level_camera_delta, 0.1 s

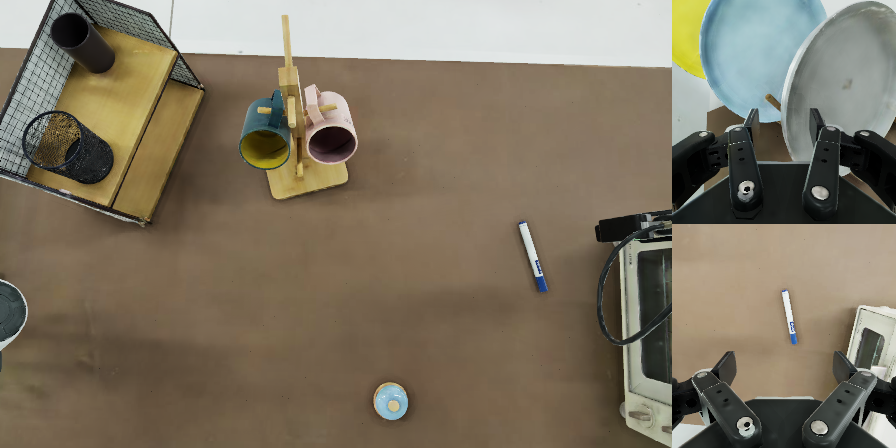R 395 560 65, -3 100 2, 100 3 6, 88. L -643 698 -66, -79 60 -10, 19 40 90, 46. Camera 864, 1 99 13, 100 -1 0

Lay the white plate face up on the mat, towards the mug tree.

L495500500502500501501
